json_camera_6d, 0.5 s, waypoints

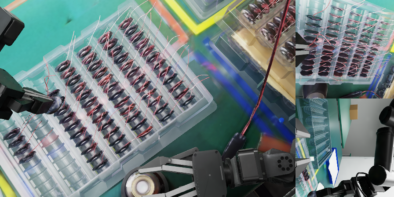R 1 139 694, -99 13 1, -12 -96 25, 36. L -191 9 768, 55 20 81, 64 52 -56, 4. Camera 884, 0 -26 -97
{"right": {"position": [0.001, 0.139, 0.694], "rotation": [-0.040, -0.251, -0.967, -0.120, -0.960, 0.254], "gripper": 0.036}, "left": {"position": [-0.191, 0.009, 0.768], "rotation": [0.538, -0.828, -0.158, 0.642, 0.524, -0.560], "gripper": 0.004}}

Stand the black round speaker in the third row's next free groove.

{"right": {"position": [0.001, 0.140, 0.694], "rotation": [-0.039, -0.251, -0.967, -0.119, -0.960, 0.253], "gripper": 0.037}, "left": {"position": [-0.217, -0.031, 0.814], "rotation": [0.743, -0.658, -0.122, 0.613, 0.743, -0.269], "gripper": 0.000}}
